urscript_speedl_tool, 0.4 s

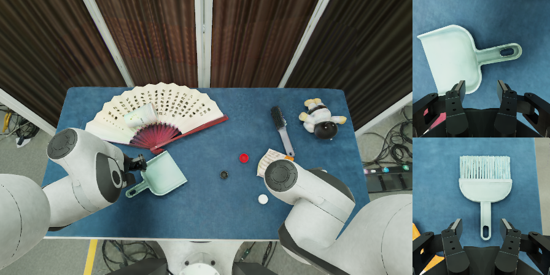R 295 782 114, 45 89 0, 4 -2 -100, 55. L -242 770 190, 16 99 7, -91 17 -38, 47. Camera 850, -1 93 37, 100 1 0

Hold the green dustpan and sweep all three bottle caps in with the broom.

speedl(in_tool([0.008, 0.009, 0.004, -0.02, 0.00, 0.00]), a=5) # right
rq_move(90) # right
speedl(in_tool([0.003, 0.001, 0.000, 0.00, 0.00, 0.00]), a=5) # left
rq_move(115) # left
